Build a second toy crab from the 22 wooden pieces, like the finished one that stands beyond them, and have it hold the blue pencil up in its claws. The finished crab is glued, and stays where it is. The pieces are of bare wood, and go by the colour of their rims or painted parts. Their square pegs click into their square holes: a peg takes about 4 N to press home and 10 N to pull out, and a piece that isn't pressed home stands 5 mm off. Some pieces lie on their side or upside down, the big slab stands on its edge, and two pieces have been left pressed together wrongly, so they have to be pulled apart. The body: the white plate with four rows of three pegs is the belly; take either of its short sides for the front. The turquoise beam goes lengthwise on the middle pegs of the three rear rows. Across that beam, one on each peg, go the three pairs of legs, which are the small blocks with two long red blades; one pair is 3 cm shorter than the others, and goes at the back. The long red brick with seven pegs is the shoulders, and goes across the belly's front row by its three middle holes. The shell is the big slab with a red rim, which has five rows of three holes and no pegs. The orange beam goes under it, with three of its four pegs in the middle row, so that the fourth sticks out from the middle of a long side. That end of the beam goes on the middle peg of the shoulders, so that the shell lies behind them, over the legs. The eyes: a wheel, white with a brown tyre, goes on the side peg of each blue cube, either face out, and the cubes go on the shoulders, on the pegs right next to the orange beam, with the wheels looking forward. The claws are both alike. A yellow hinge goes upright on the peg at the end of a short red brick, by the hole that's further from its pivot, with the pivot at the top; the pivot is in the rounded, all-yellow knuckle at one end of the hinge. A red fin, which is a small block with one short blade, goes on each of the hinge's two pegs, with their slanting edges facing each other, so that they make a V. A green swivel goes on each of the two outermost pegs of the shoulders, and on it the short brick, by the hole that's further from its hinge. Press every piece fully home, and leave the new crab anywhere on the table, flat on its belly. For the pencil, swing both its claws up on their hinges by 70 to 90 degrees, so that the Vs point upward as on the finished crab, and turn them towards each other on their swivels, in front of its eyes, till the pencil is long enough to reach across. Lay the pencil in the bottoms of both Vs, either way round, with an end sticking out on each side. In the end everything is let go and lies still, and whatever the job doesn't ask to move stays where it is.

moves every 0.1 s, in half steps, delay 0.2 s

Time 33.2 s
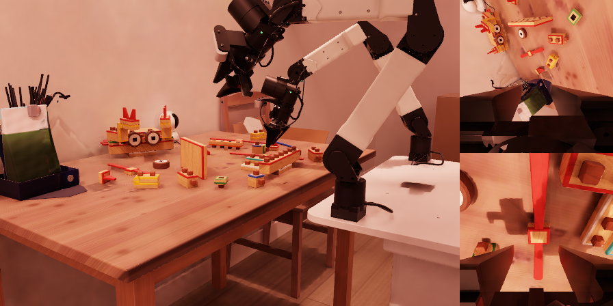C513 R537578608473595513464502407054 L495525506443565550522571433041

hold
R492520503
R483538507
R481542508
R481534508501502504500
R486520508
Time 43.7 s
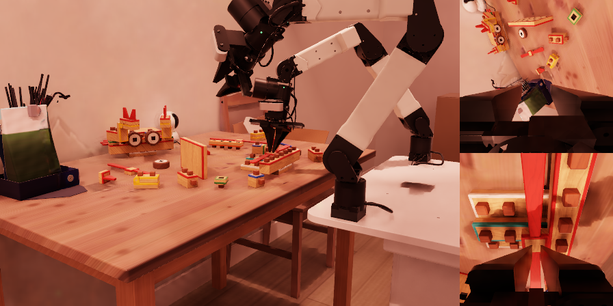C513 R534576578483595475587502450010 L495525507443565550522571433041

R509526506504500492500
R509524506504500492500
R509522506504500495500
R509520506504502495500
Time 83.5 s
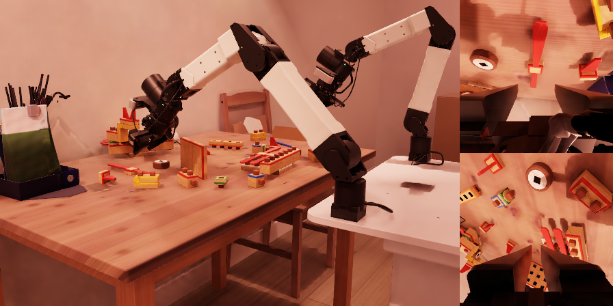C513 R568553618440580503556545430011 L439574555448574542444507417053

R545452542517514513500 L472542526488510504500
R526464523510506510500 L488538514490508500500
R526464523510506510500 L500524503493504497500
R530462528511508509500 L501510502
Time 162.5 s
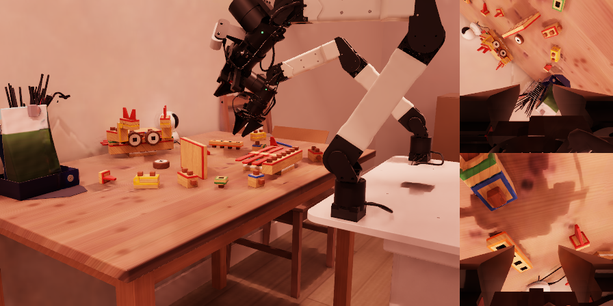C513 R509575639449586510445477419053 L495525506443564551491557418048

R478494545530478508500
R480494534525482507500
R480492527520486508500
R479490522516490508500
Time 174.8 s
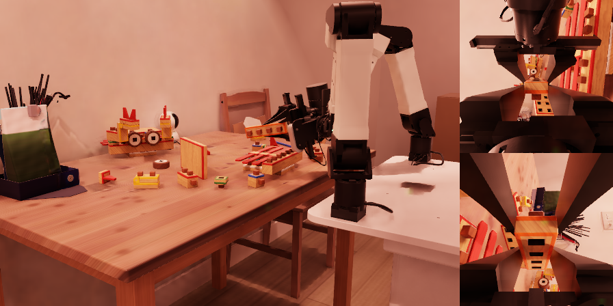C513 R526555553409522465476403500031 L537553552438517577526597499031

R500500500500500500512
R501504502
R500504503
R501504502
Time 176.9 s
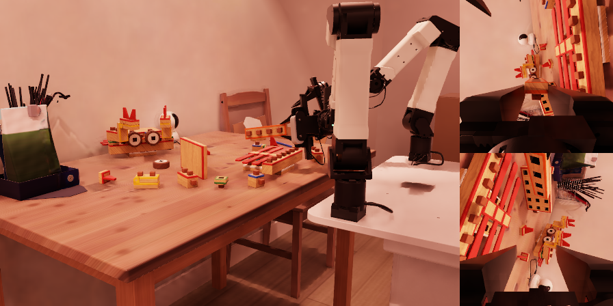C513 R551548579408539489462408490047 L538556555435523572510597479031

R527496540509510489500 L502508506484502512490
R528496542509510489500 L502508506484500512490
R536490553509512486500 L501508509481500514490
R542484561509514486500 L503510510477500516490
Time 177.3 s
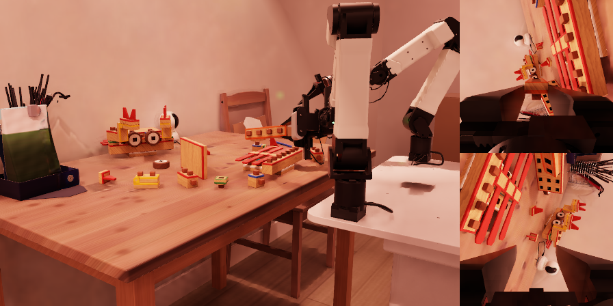C513 R557546588411546499454412488047 L538557557433525570502595468031

R527494537507508490500 L502508506484500512490
R530494538506506488500 L502508506484500512490
R535488551508510487500 L501508509481502514490
R542484561508512484500 L503510510477502516490
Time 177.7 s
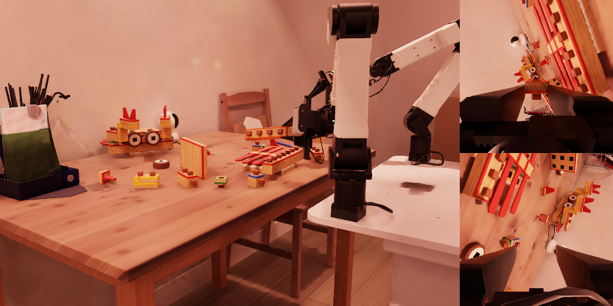C513 R564545599416554508446417488047 L538559559431527567494590457031

R529492536505506489500 L502508506484500512490
R530492535505506489500 L502508506484500512490
R535488549505508486500 L500508507481500514490
R543482563507510485500 L503510510477502516490
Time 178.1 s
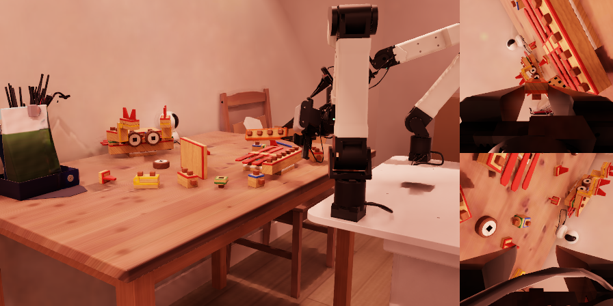C513 R570543608421560516439422490047 L539560561429529565487584448031

R529490536503504490500 L502508506484502512490
R529492533502504489500 L502508506484502512490
R535488549502508486500 L501508509481500514490
R541484560504510485500 L501508512477502516490
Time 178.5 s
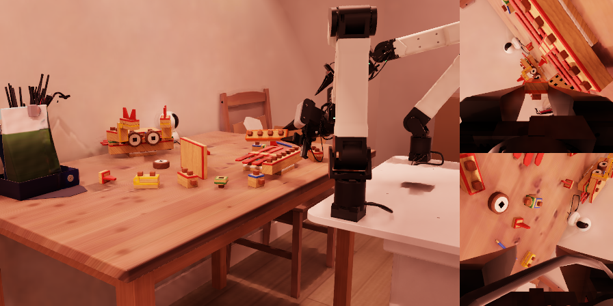C513 R576541618427565522432427492047 L539562562428531562480577439031

R543486556502508486500 L501512512470502519490
R539486551502508486500 L501512512468502521490
R526490533502504489500 L502510506477502516490
R511496512 L502510506476502518490
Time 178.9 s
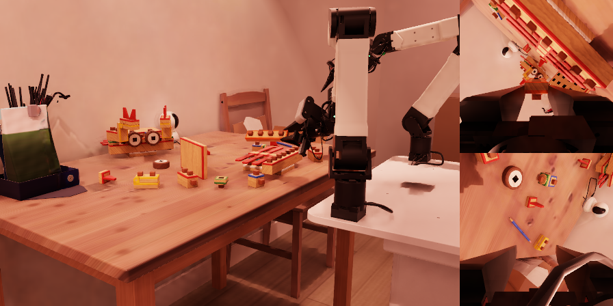C513 R583538629435571528426433497047 L539563564426532559472566430031

R503498500 L502510513471502521490
R500494500 L503512515465504523490
R500494500 L502514513463504524490
R500494500 L502514513463504524490
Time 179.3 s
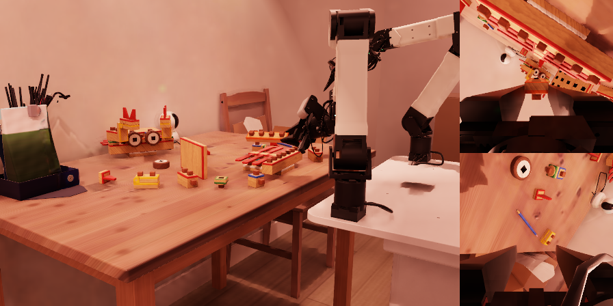C513 R585538631438573529423436498047 L540566567423533555463547420031

L501516512463504524490
L503514510463504524490
L503514510463504524490
L501510504477504516490
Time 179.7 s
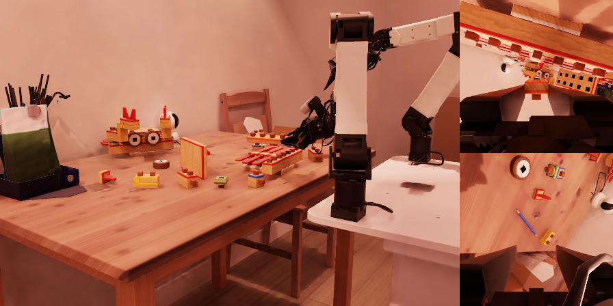C513 R585538631438573529423436498047 L540568569421534551456525414031

L498510501485502511490
L500512503490500507490
L499514506492500506490
L501516504492500506490
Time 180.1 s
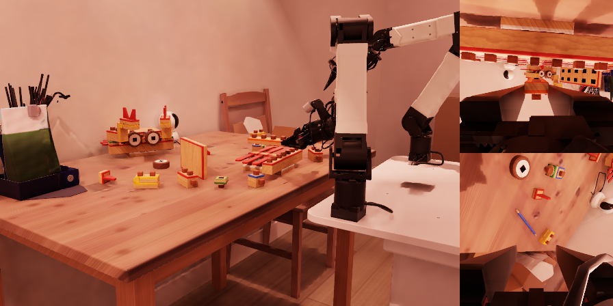C513 R585537631438573529423436497047 L540570570419534548452508413031

L501514504493500507490
L500506503496498505490
hold
hold
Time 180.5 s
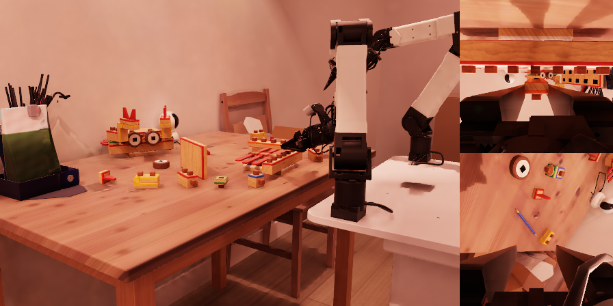C513 R585537631438573529423436497047 L540573571418534547451502413031

hold
hold
hold
hold
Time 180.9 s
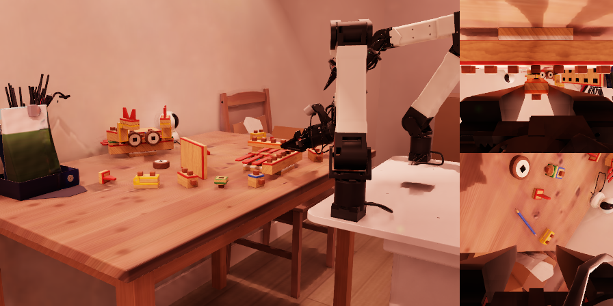C513 R585537631438573529423436497047 L540573571418533546451501413031

hold
hold
L503504500
L504508499
L503508500
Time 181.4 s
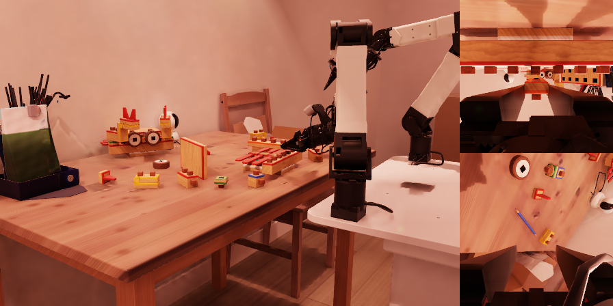C513 R585537631438573529423436497047 L541573571418533546451501413031

L500506500
L500506500
L500504500
L500504500
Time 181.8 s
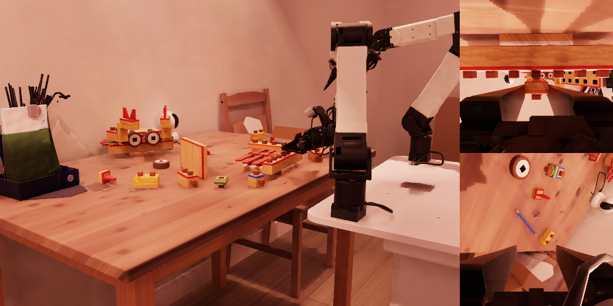C513 R585537631438573529423436497047 L541575571418533546451500413031

L500504500
L500504500
L500504500
L500506500
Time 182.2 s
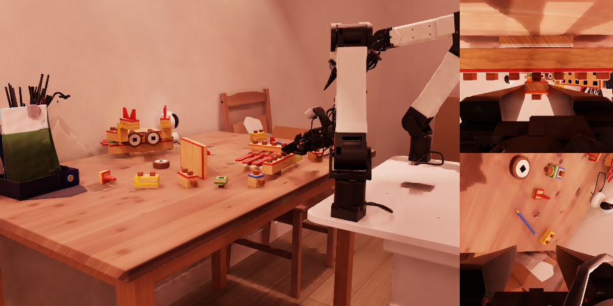C513 R585537631438573529423436497047 L541575571418533546451501413031

L500508500
L500510500
L500510500
L502512499499504498490
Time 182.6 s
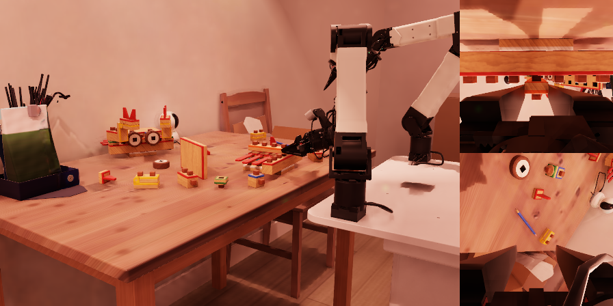C513 R585537631438573529423436497047 L541576571417533546452501412031

L502516499495504496490
L503520498492506496490
L503524498491506494490
L503522498492506496490
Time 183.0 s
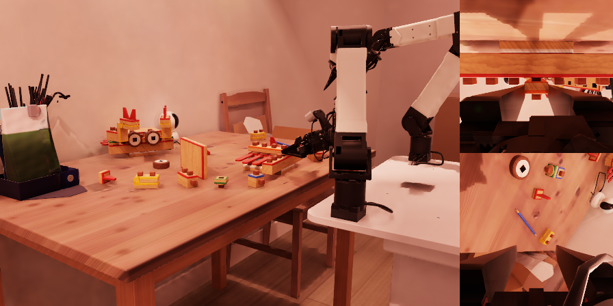C513 R585537631438573529423436497047 L541577571417532546452501412031

L505520496492506496490
L505520496492506496490
L503520498492506496490
L503520498492506496490
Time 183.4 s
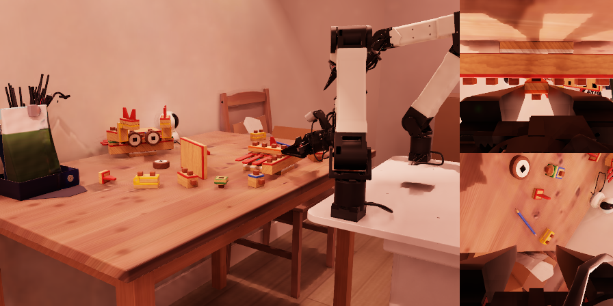C513 R585537631438573529423436497047 L541577571417532546452502412031

L504518499492506496490
L504516499493504497490
L503510498
L502508499
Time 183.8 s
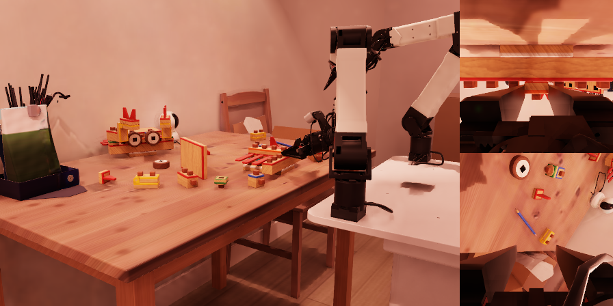C513 R585537631438573529423436497047 L541578571418534547451501413031

L502508499
L502508499
L502508499
L502508499
L502508499
L502508499
L502508499
L502508499
L502506499
L502508499
L502510499
L502510499
L502510499
L501502502500500500490
L500494503504498499490
L500496503504498499514
L500496503503500500510
L497490502506498501506
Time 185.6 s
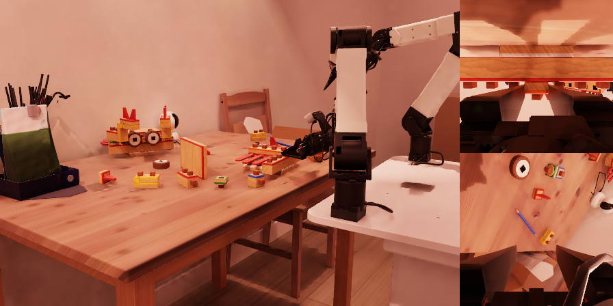C513 R585537631438573529423436497047 L541579571418534547451501413033

L499490506506498501500
L499490506506498501500
L499488506507498500500
L519476492
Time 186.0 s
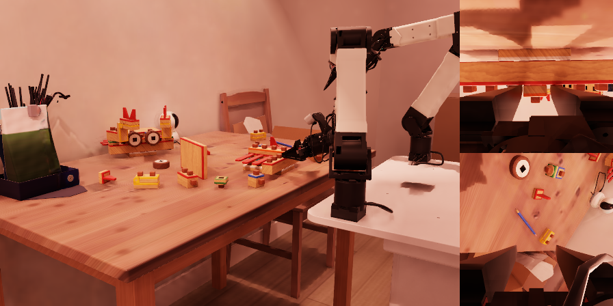C513 R585537631438573529423436497047 L541579571418534546451500413040

L538462477504498499500
L508430477492498499500
L463406483480496497500
L433408489474498494500
L430426489466502495500
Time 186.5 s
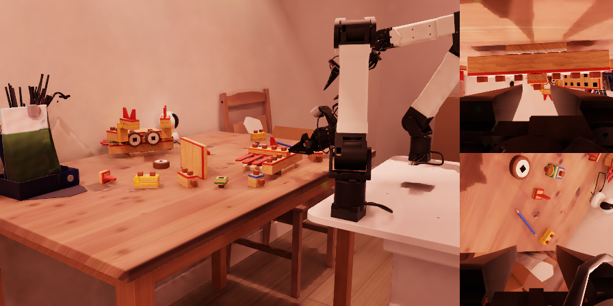C513 R585537631438573529423436497047 L545573568421540547448497415040

L426440490464506491500
L423444489466508490500
L424450491469508488500
L428456493472510488500
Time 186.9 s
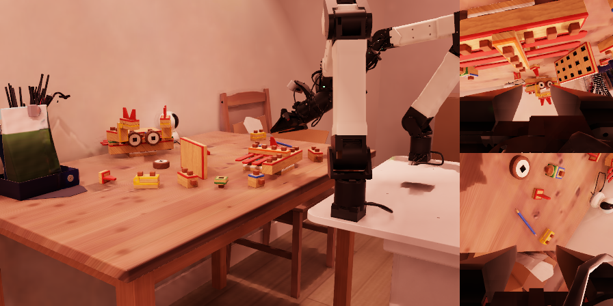C513 R585537631438573529423436497047 L532561566426556538445483418040

L449468495481508494500
L448472496483508493500
L436470497481510487500
L442472495486506491500
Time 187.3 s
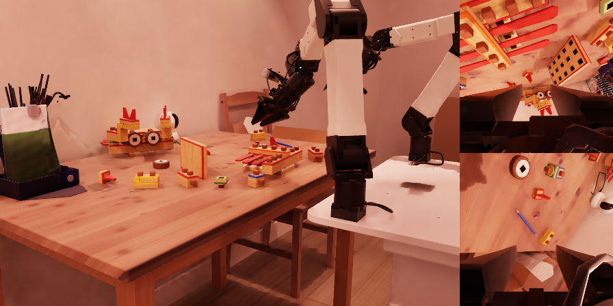C513 R585537631438573529423436497047 L520555565437571531437475427040

L443482492487508489500
L434488498487512485500
L436486497490508490500
L438492496492510489500
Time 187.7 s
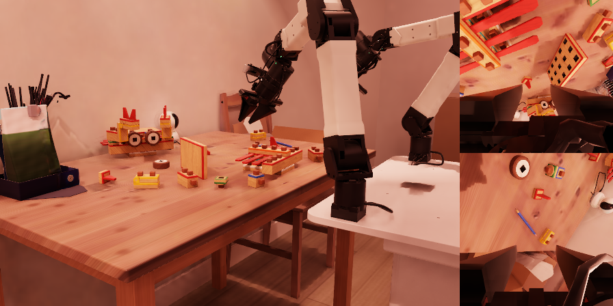C513 R585537631438573529423436497047 L508553564449582526429477433040

L434498498492514486500
L433498496493512487500
L433506496496512488500
L433514499499514486500
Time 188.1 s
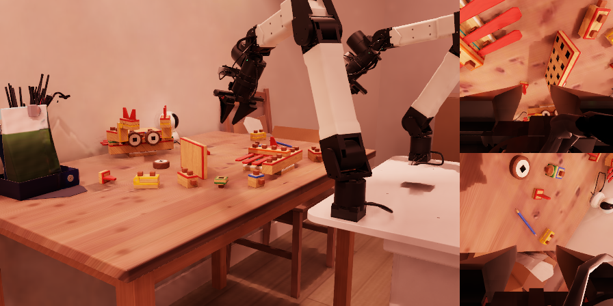C513 R585537631438573529423436497047 L498554562460588525423482439040

L430518499501514484500
L435524495502512489500
L448528500504510492500
L458528503504508495500
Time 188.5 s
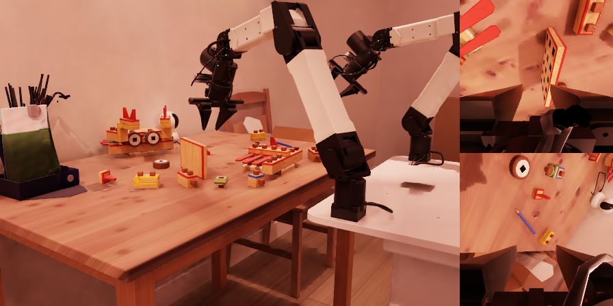C513 R585537631438573529423436497047 L484560561476593527416494445040

L465520506503506498500
L470514507
L479512508504502505500
L481510508503500508500
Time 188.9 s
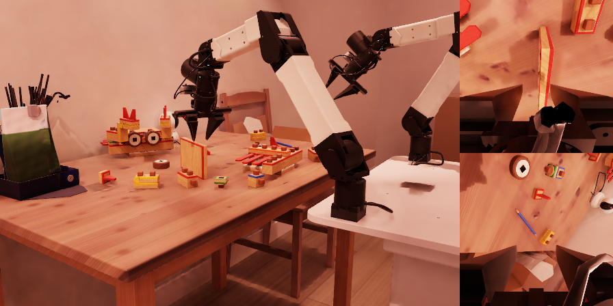C513 R585537631438573529423436497047 L480566561483594529414500449040

L481506508503500508500
L480506507502498506500
L480506507502498506500
L480506507500498507500
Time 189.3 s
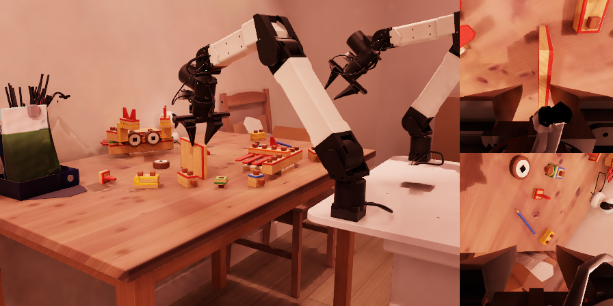C513 R585537631438573529423436497047 L479570562485594530413502450040

L480502507501500509500
L483498507501500509500
L484492505501498509500
L485492503500498507500
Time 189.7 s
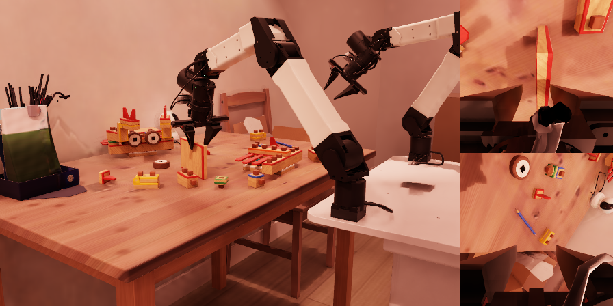C513 R585537631438573529423436497047 L478572562485594530413502451040

L485492503500498507500
L487492502500498507500
L487490502500498507500
L487492502500498507500
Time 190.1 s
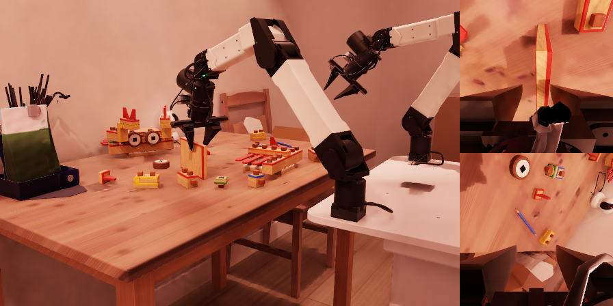C513 R585537631438573529423436497047 L478572562485594530413502451040

L491494501
L496496501
hold
hold
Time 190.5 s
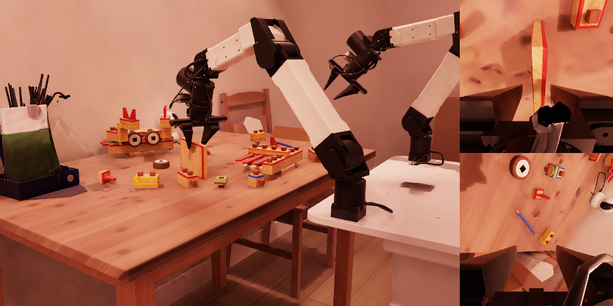C513 R585537631438573529423436497047 L476572563482594530413500450040

hold
L495522506
L488544514
L489552515
L493548510
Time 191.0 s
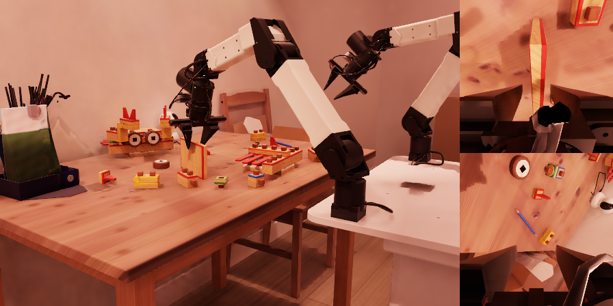C513 R585537631438573529423436497047 L475573564481593531413499450040

L494528509
L496520505
L500512503
L498508501
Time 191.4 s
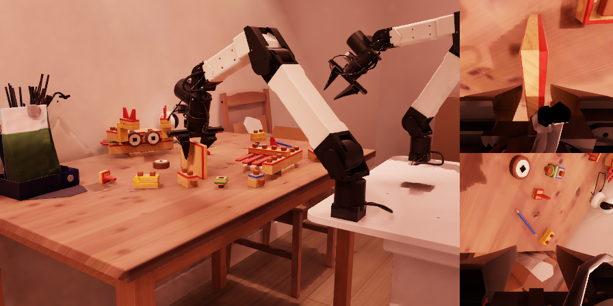C513 R585537631438573529423436497047 L474580565481593530413499450040

L500508500500500500460
L500508500500500500460
L502506499500500500475
L500504500500498500486
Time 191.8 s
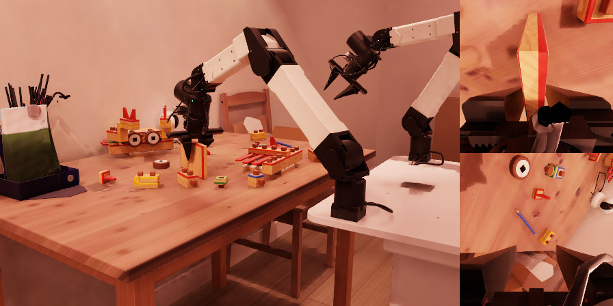C513 R585537631438573529423436497047 L474581566481593531413499450020

L500504500499498498486
L500502500499500498486
L500470497
L500438493
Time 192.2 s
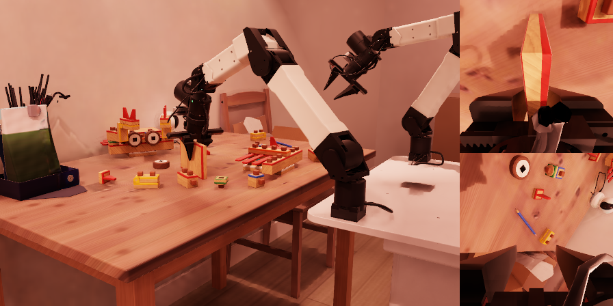C513 R585537631438573529423436497047 L474581566481593531413499450016

L489420461
L480414431500502500490
L476436419
L482462424499504498490
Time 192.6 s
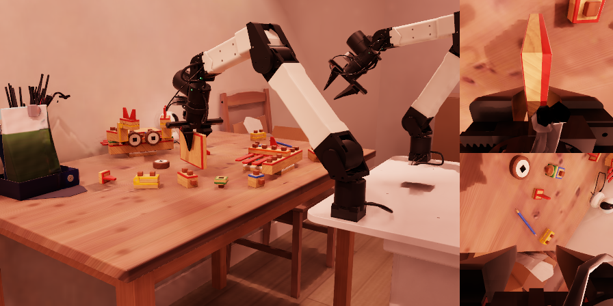C513 R585537631438573529423436497047 L473571562482594530414499450016

L491472433499508498490
L497478462502508499490
L500478458503506500490
L498482442
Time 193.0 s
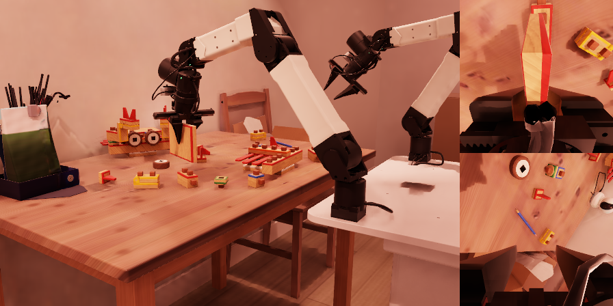C513 R585537631438573529423436497047 L468565546482594528414499450016

L496480434503506500490
L493482456504504502490
L501490457504506502490
L507494448504506499490
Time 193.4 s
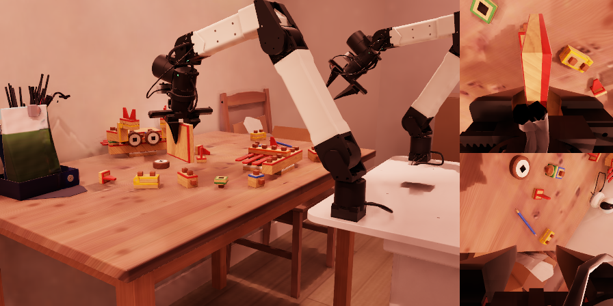C513 R585537631438573529423436497047 L467563535483595527413499450016

L508492435506506501490
L500490456504504502490
L506498461504506502490
L515508452504508502490
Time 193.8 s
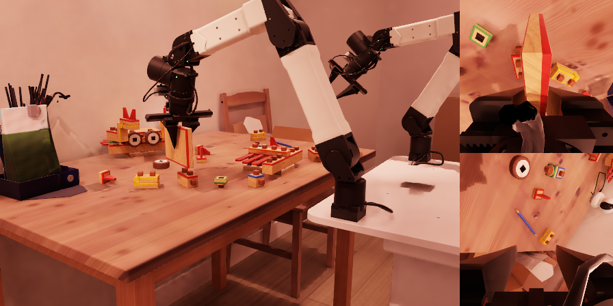C513 R585537631438573529423436497047 L468563521484595528413499451016

L517510438504506502490
L505502459505504504490
L511510467507506503490
L515518467507506503490
